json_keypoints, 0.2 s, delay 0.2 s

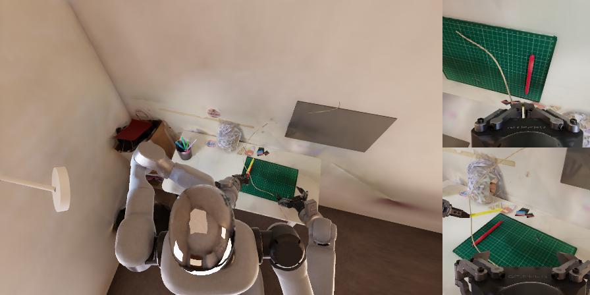R 297 -347 163, 79 21 -58, 25 -97 -1, 102. L 408 -171 109, 59 -40 -70, 30 91 -27, 5. Camera -121 -45 1330, 50 0 -87, -4 -100 -2
{"right": {"points": [202.8, -372.4, 232.3, 281.9, -288.2, 163.3, 312.9, -406.0, 162.5]}, "left": {"points": [337.6, -122.6, 193.2, 411.8, -159.5, 105.5, 404.3, -182.0, 112.1]}}

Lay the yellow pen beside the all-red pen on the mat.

{"left": {"points": [321.2, -136.8, 130.9, 396.4, -177.7, 46.2, 390.0, -195.9, 51.7]}}
